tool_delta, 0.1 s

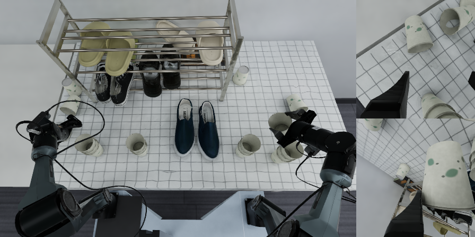R 348 639 264, -22 75 62, -69 34 -64, 72. L -465 739 269, -29 89 34, 61 -10 78, 98. Camera 869, -2 91 41, 100 2 0

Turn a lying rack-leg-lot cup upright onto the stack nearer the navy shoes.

R476524487504486521498 L515494518503500492501
